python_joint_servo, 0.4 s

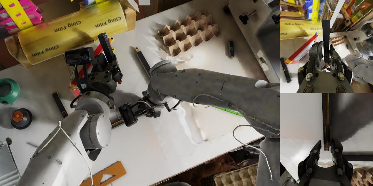R joints 44 -71 -60 -91 2 -40 24, 439 -123 17, -2 26 -97, 100 5 0, 32. L joints 116 83 -128 -101 -91 7 16, 552 -56 277, 78 -49 -39, -35 -86 37, 18. Camera 200 2 1063, 28 -12 -95, -39 -92 0
right.servo_j([0.772, -1.239, -1.049, -1.582, 0.038, -0.696, 0.412])
right.gripper.move(0.032)
left.servo_j([2.028, 1.446, -2.242, -1.771, -1.596, 0.119, 0.281])
left.gripper.move(0.018)

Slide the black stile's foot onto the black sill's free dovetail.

right.servo_j([0.856, -1.217, -1.054, -1.589, 0.081, -0.765, 0.446])
right.gripper.move(0.038)
left.gripper.move(0.003)
